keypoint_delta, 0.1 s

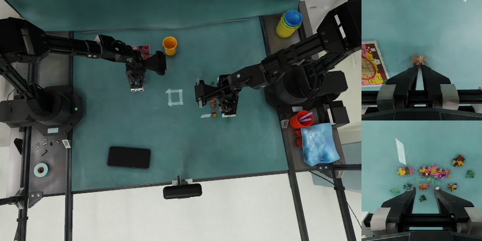R 161 833 256, 0 100 0, -9 0 100, 33. L -178 848 362, -1 100 0, 8 0 -100, 4. Camera 861, -1 98 21, 100 1 0

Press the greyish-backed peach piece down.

R501503500496500504498500495 L500500500500500504500500496
